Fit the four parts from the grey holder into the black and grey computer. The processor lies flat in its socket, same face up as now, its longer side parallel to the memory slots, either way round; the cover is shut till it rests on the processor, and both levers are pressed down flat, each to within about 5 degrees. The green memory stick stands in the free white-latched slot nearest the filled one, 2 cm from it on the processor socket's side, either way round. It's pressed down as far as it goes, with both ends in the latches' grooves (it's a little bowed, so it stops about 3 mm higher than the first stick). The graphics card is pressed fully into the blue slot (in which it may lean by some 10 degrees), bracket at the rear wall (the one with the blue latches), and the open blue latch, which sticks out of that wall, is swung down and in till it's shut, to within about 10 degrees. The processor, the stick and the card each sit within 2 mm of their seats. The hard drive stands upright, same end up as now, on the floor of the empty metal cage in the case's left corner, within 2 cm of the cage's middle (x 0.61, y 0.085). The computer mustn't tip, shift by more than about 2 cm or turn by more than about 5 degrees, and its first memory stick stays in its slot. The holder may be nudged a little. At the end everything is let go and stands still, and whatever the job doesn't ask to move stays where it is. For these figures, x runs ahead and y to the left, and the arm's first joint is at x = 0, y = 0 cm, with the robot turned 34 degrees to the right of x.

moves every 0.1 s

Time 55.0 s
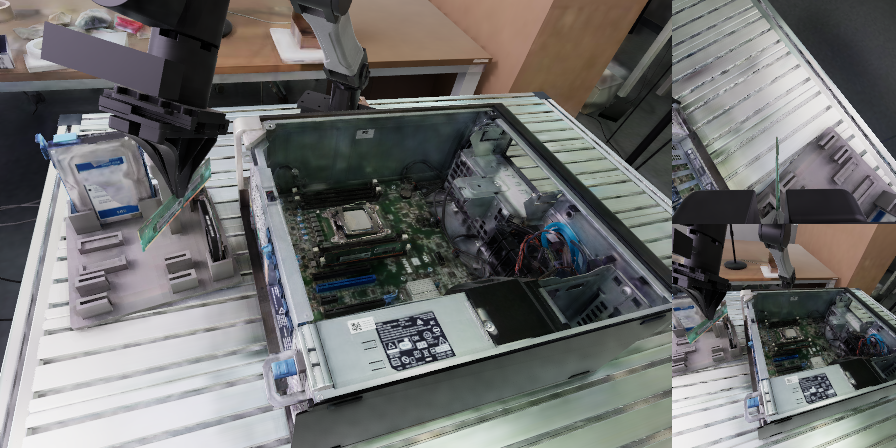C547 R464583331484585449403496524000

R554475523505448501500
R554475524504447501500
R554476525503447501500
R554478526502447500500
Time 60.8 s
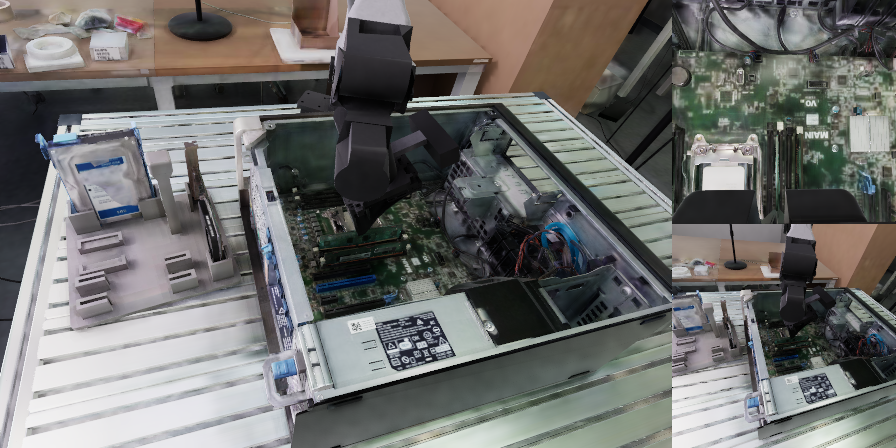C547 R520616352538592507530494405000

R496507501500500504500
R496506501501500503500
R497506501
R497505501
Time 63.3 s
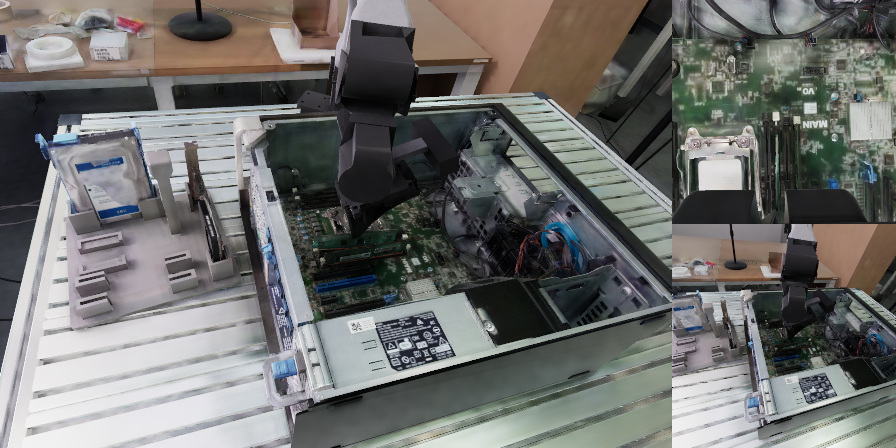C547 R518617351533594504526495404000

R505508501501500497500
R505510502502500497500
R505510502502500497500
R500500500500500500500
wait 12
R500501501
R500501502500499500500
R501501503500498500500
R501502504
R501501505500497500500
R501501505500496500500
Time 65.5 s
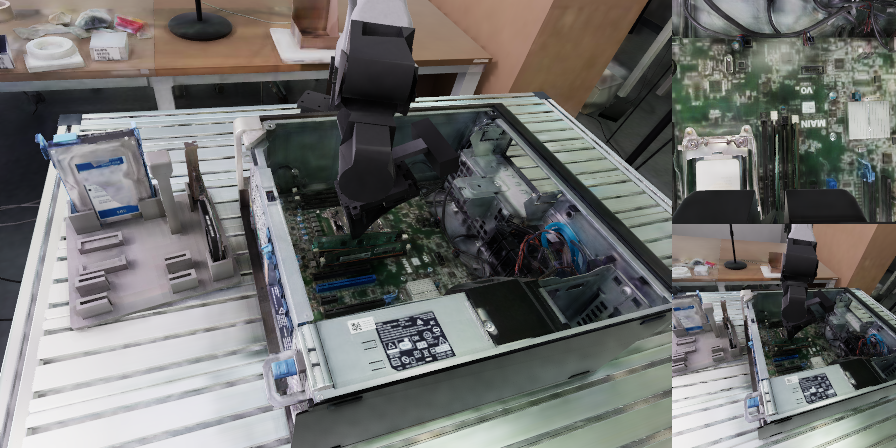C547 R518617351533594503526494404000

R501501506501496500500
R501500507501496500500
R501500508501495500500
R501500509501495500500
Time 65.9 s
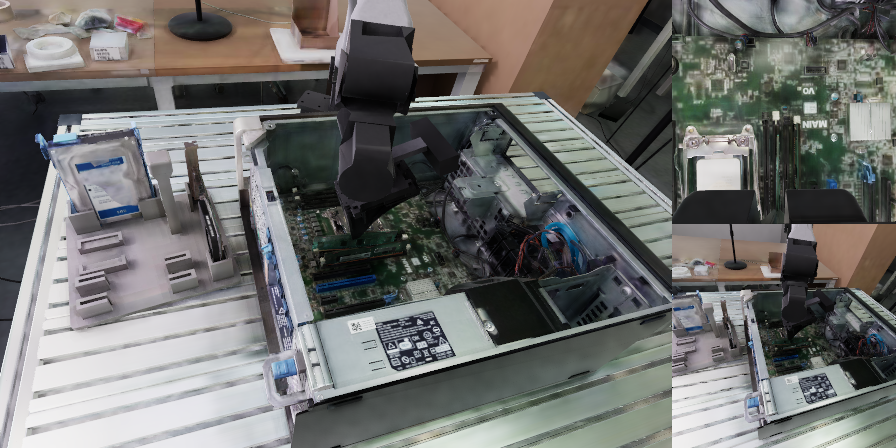C547 R518617351533594504528494404000

R502500508501496500500
R502500508502497500500
R502498507502497500500
R502498507502497500500
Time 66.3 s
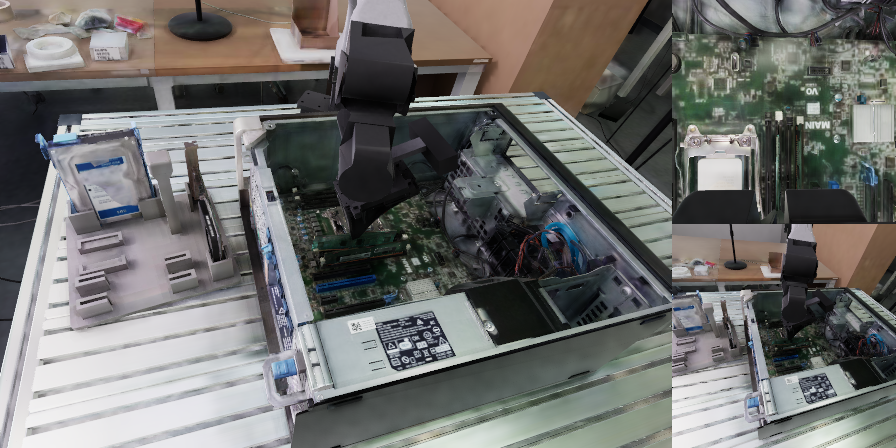C547 R518617351533594504529494405000

R500500500500500500500
R500500500
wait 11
R502499502
R505499502501499499500
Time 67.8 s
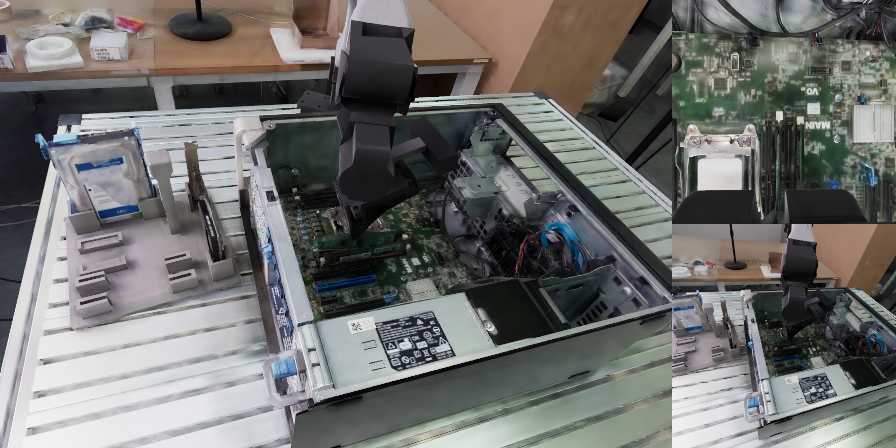C547 R518617351533594504530493405000

R506499503
R509499503
R510499503
R510499503
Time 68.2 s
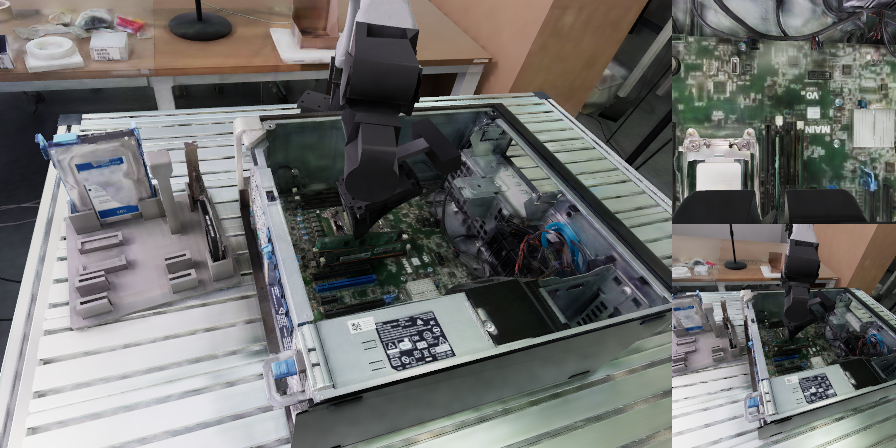C547 R519618351532595503530493405000

R511498503501500497500
R513498504501499497500
R515498504501499496500
R517498505501499496500
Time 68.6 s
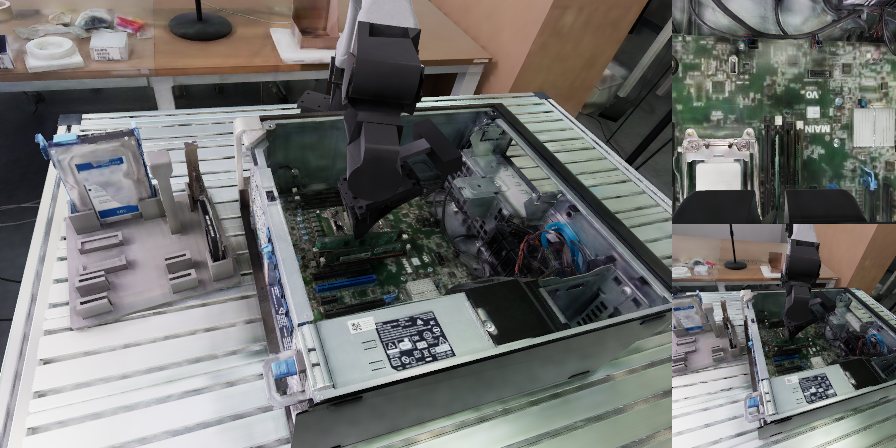C547 R519618351531595503530493405000

R519498506502498495500
R521498506502498494500
R520498506502498494500
R520498506502498493500
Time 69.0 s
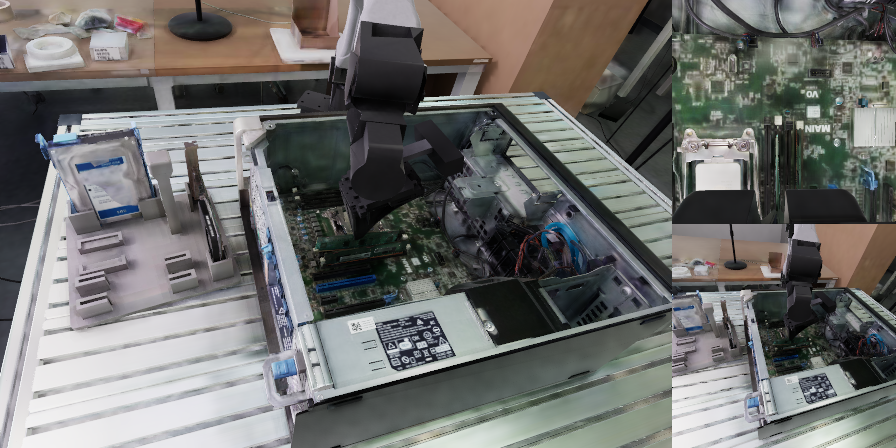C547 R519618351530596502529493405000

R520498506502498493500
R520498506502498493500
R520498506502498493500
R520498506502498493500
R500500500500500500500
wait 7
R500499500
R499497500
R499496500
R499494500
R501494500
R503495501
R505494501
R507495502
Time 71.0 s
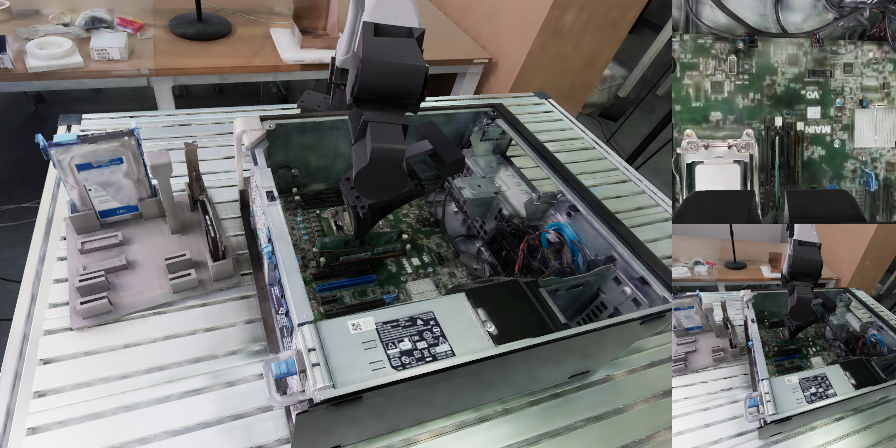C547 R519618351529596502530493405000

R507494502
R506494502
R506495502
R506494502
R506494502
R506495502
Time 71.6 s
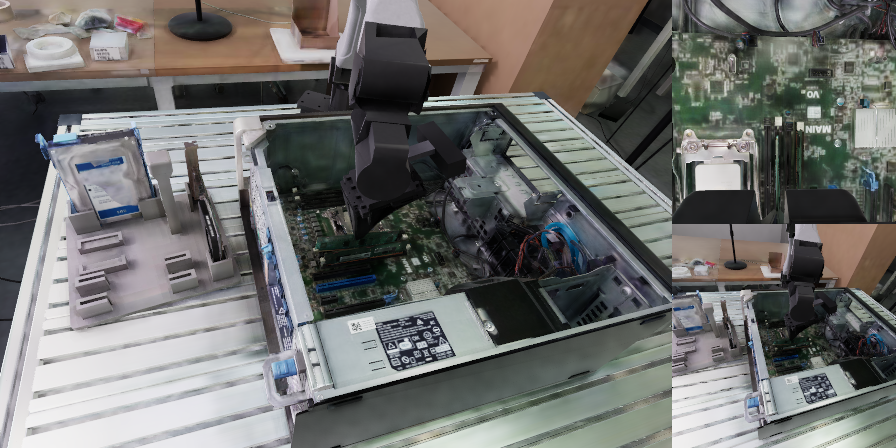C547 R519618351528596502530494405000

R506495502
R505495502
R501496500
R500498500
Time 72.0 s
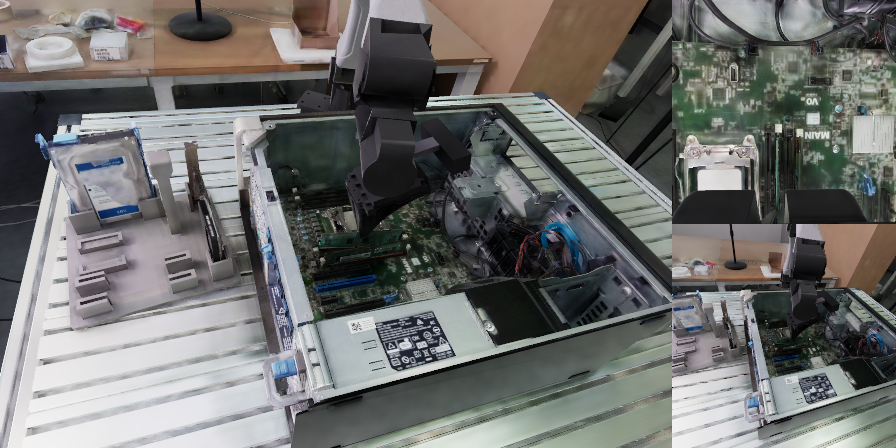C547 R521617352529596502530493405000

hold
hold
hold
R500500499
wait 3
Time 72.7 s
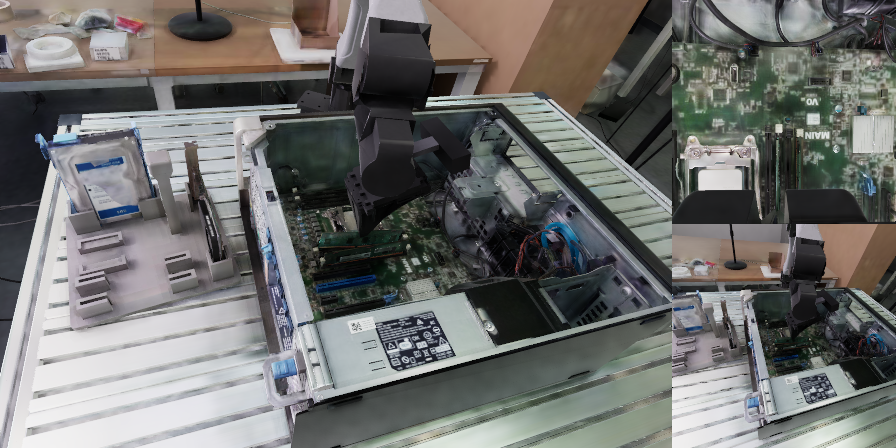C547 R521617352529596503530493405000

R500507499
R500508499
R501510499
R502511499
R503513499500501499500
R504512499
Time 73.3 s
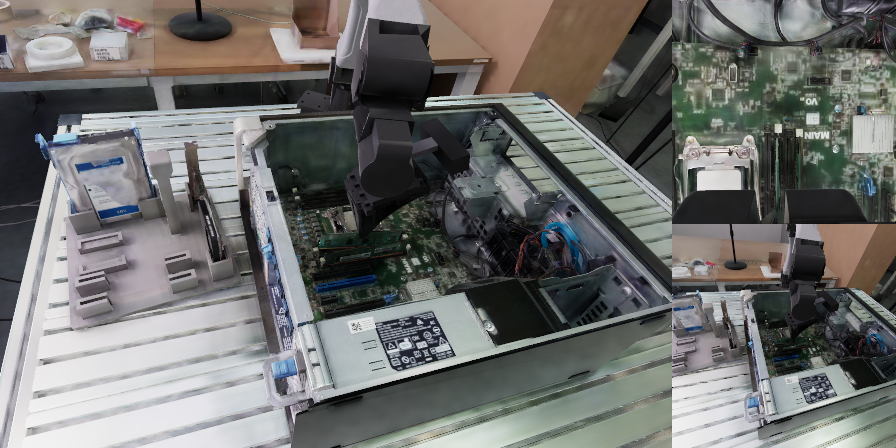C547 R521617352529596502529493405000

R506512499
R507511499501502498500
R507511500501500498500
R508512502
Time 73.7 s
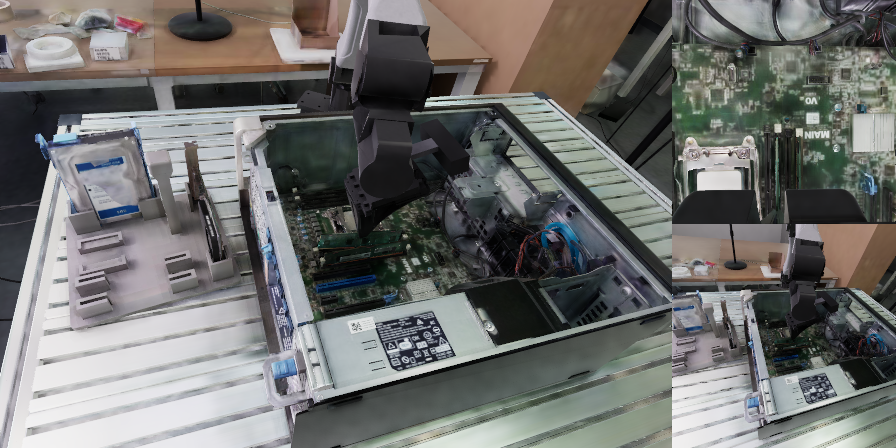C547 R521617352529596502528493404000

R508513502501498498500
R508513503501497498500
R507512503500496499500
R505512504500495499500
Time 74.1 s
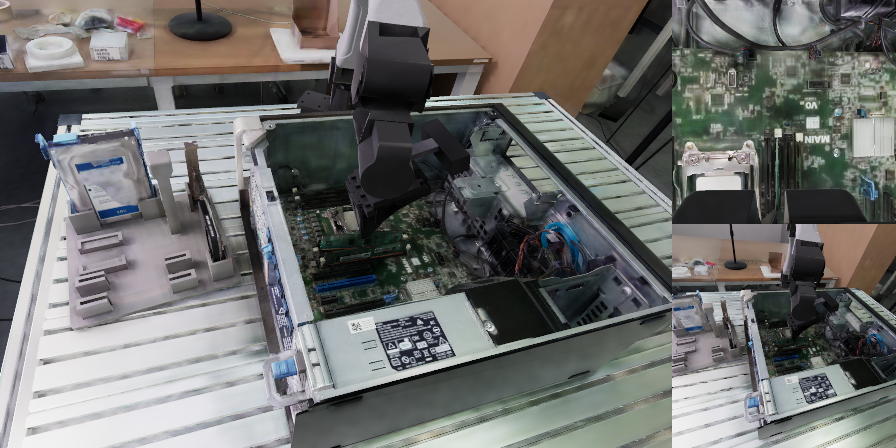C547 R522618352531595502528493404000

R506512503501496499500
R506512502501497499500
R507512502
R507512501
R507512501
R507513501
R507514501
R507515501
R500500500500500500500
R500500500
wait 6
R499500498
R497502498
R497504498
R497506498
R497507498
R497509497500499500500
R497510497
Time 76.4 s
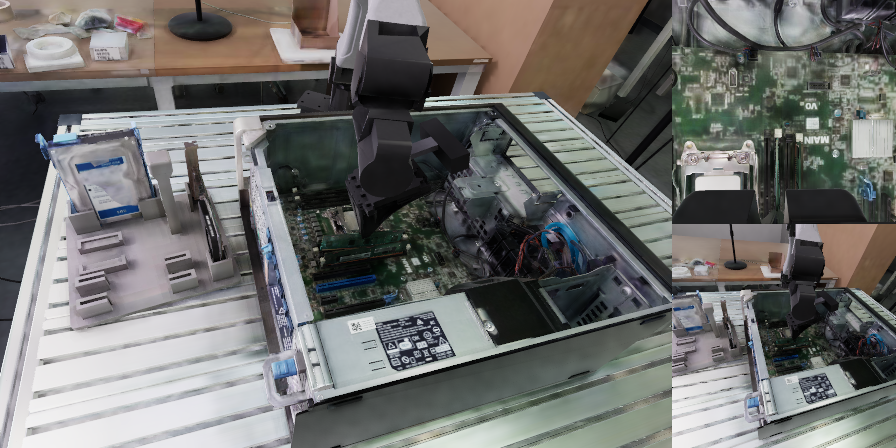C547 R522618352532595501529492405000

R497512497500498500500
R497513497
R497515497500498501500
R497516498500497501500
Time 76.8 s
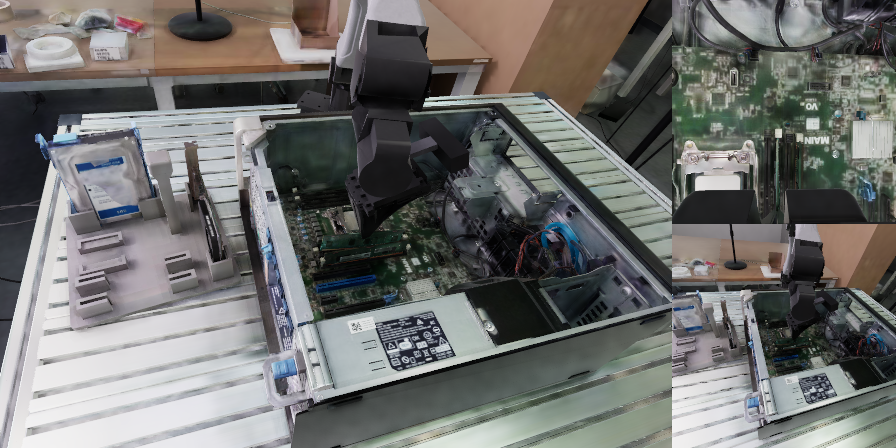C547 R522618352532595502530491405000

R497517498501497501500
R497517498501497501500
R497517498501497501500
R498517497501497501500
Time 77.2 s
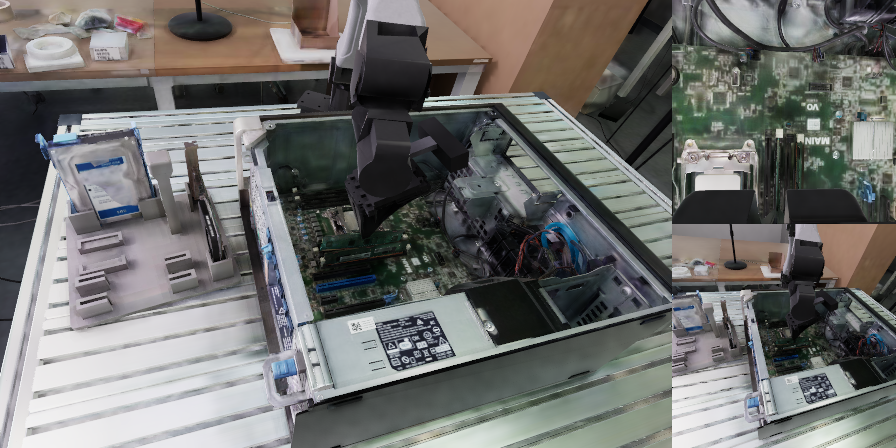C547 R522618352532595502532491406000

R498517497501497501500
R497517497501497501500
R498516497
R498516497
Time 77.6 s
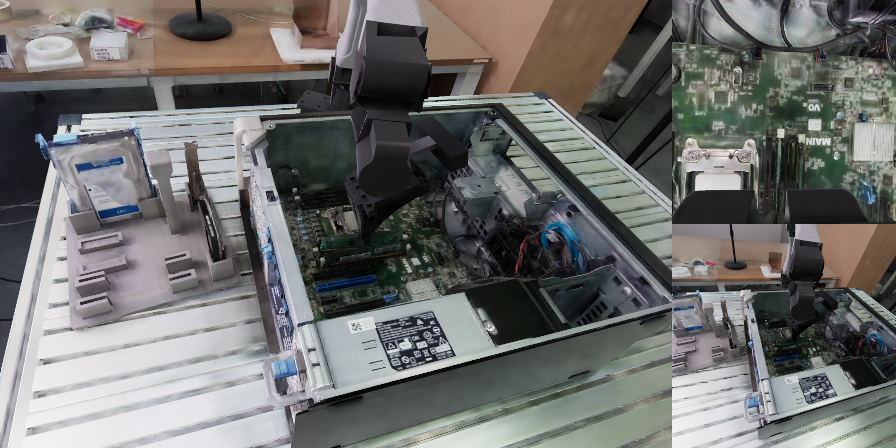C547 R522618352532595502533491406000

R498515497
R498515497
R498514497
R500500500500500500500
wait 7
R498501499
R497501499
R496501499
R494502498
R494504498
R494505499500501501500
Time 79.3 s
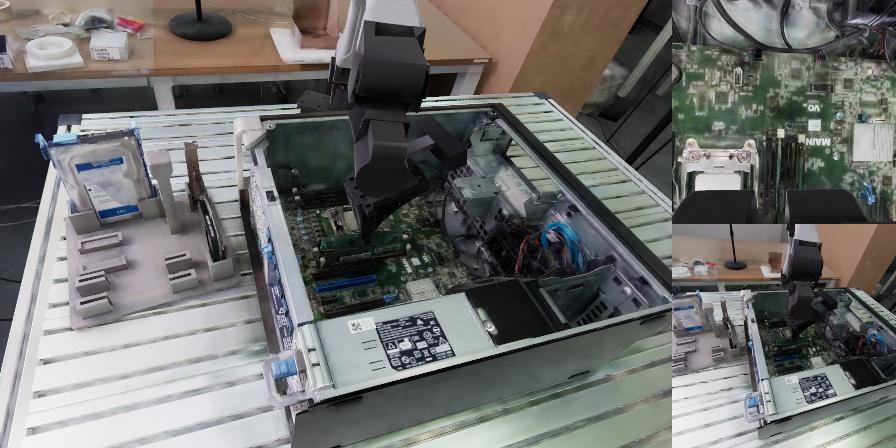C547 R522618352533594502533491406000

R494506499
R494506499500502502500
R494507500500503502500
R494508500500503502500
R494508500500503502500
R494507500
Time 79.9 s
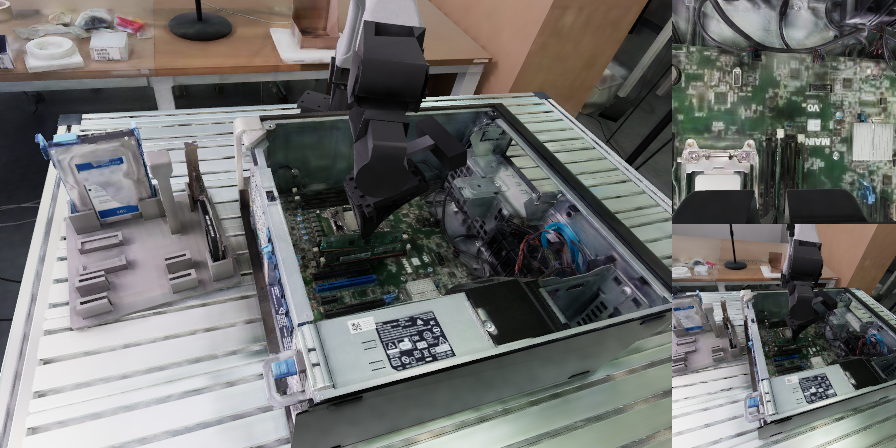C547 R522618352533594502532491406000

R494507500
R494507500
R494507500
R494506500
R500500500500500500500
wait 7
R500500500500500500514
R500500500500500500513
R500500500500500500513
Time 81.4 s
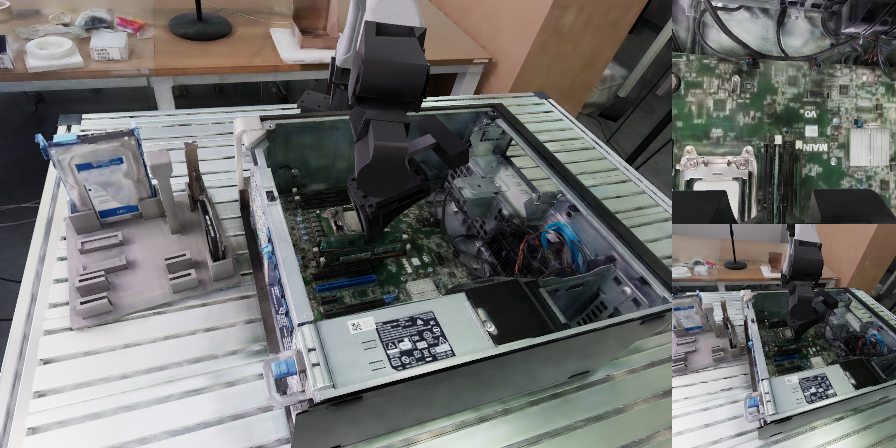C547 R524618352536593502532490406015

R494501500
R491501499500501504500
R491501499500501504500
R491501500500501504500
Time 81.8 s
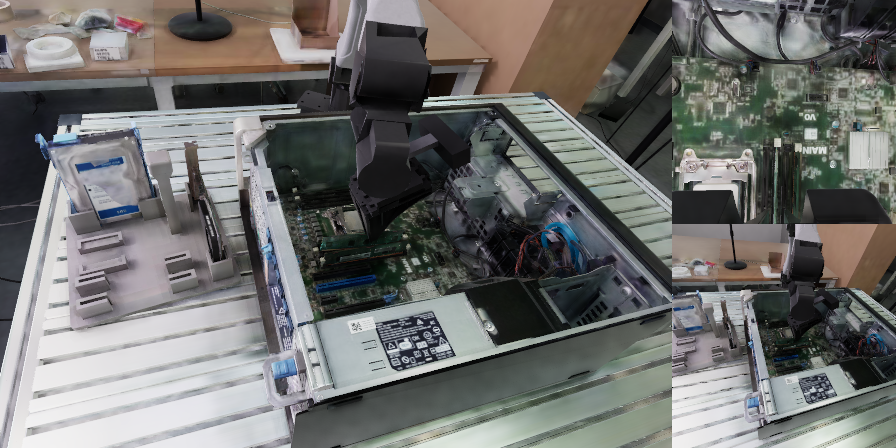C547 R524618352536593502532490406013

R492490500500501504500
R495480499500502503500
R497479498501509503500
R497480495501517504500
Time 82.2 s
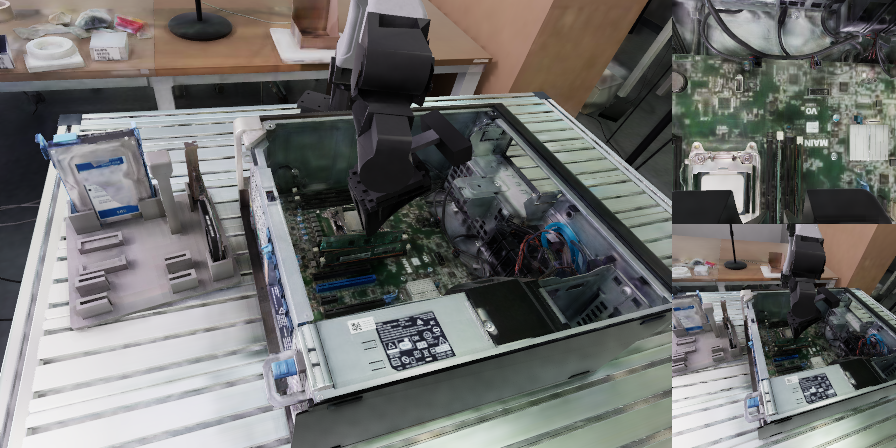C547 R522615352533594503529493405013

R497487497502523504500
R498490498503526504500
R499491496502527504500
R499490493501528505500
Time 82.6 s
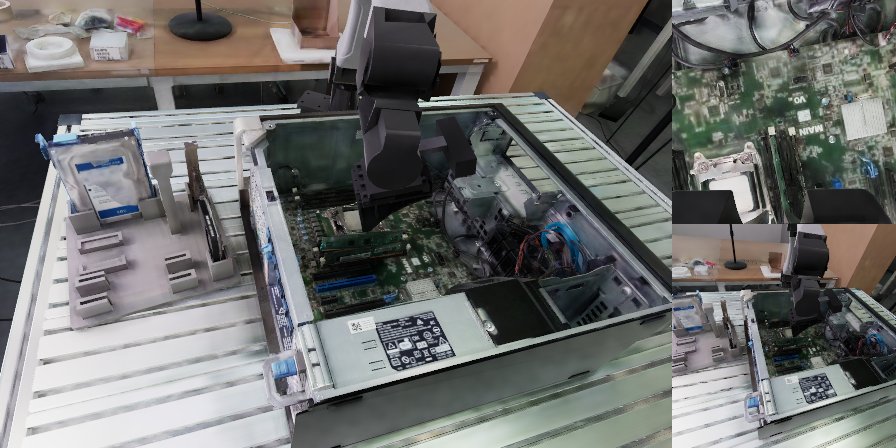C547 R521614354529596501507499400013

R499491491501529505500
R499492490501529505500
R499495491501529505496
R499497492501529505500
